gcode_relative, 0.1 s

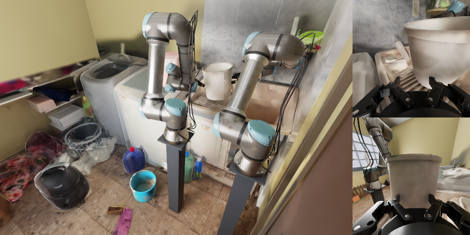R 570 79 975, -47 83 -30, 88 48 -3, 88. L 507 278 928, 69 -51 -52, -58 -81 2, 87. Camera -656 -177 1442, 71 42 -56, 51 -86 0

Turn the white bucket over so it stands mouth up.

T1 G91 G1 X1.1 Y-0.2 Z-5.6
T2 G91 G1 X0.5 Y-0.2 Z-2.6 A0.0 B0.0 C0.0 S87.6
